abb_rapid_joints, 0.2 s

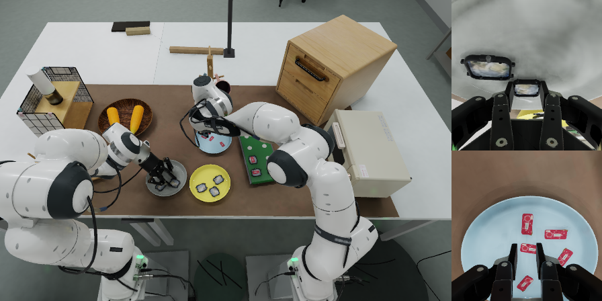R joints 31 38 7 -81 -8 118 -23, 569 57 47, 0 -1 -100, 91 -41 0, 25. L joints -5 -4 -5 -152 -48 122 -37, 325 214 19, -27 -58 -76, 91 -43 0, 37. Camera -156 -12 1037, 53 -2 -85, -1 -100 2
T_ROB_R: MoveAbsJ [30.9,37.7,6.7,-81.1,-8.2,118.2,-22.8], vmax, fine, tool0;
T_ROB_R: g_MoveTo 24.8;
T_ROB_L: MoveAbsJ [-5.2,-4.4,-5.3,-152.4,-48.1,122.3,-36.9], vmax, fine, tool0;
T_ROB_L: g_MoveTo 36.9;

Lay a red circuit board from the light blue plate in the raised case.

T_ROB_R: MoveAbsJ [31.0,39.6,6.7,-80.7,-8.2,119.9,-22.4], vmax, fine, tool0;
T_ROB_R: g_MoveTo 24.3;
T_ROB_L: MoveAbsJ [-4.9,-6.9,-5.0,-152.3,-46.8,119.9,-39.3], vmax, fine, tool0;
T_ROB_L: g_MoveTo 0.0;
